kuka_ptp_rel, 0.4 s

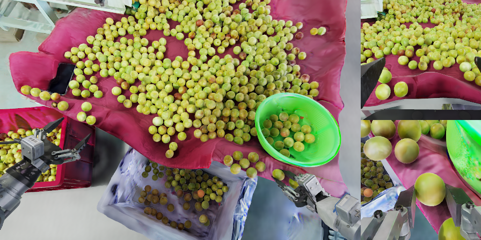R joints -79 -17 8 112 69 1 -19, 420 -307 391, 48 49 -73, 77 -64 8, 34. L joints 99 -63 -72 -135 -38 37 27, 413 324 529, 91 -28 -30, -28 -96 2, 101. Camera 292 -17 1091, 33 9 -94, 21 -98 -1

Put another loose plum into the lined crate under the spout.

R: PTP_REL {A1 6.69, A2 -6.64, A3 -4.40, A4 2.49, A5 5.36, A6 1.10, A7 -1.98}
R: GRIP(28.2)
